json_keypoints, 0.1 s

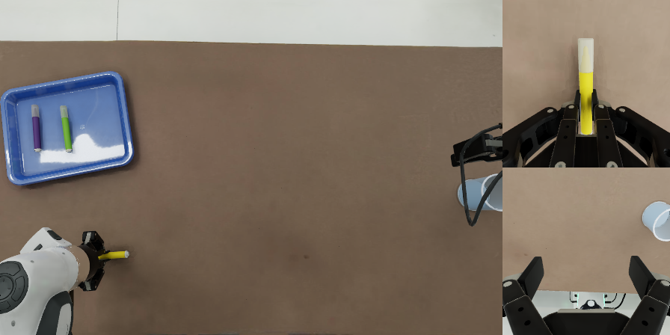R 538 -388 322, -8 3 -100, 1 -100 -3, 88. L 348 361 28, 1 0 -100, 100 6 1, 16. Camera 444 12 865, 15 -2 -99, 0 -100 2
{"right": {"points": [548.5, -391.0, 441.4, 537.8, -334.1, 323.3, 538.9, -441.6, 320.4]}, "left": {"points": [346.3, 360.4, 148.2, 365.8, 361.8, 28.5, 330.3, 359.7, 28.0]}}

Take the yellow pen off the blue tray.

{"left": {"points": [350.0, 359.2, 133.9, 360.0, 359.6, 13.9, 340.1, 358.5, 13.9]}}
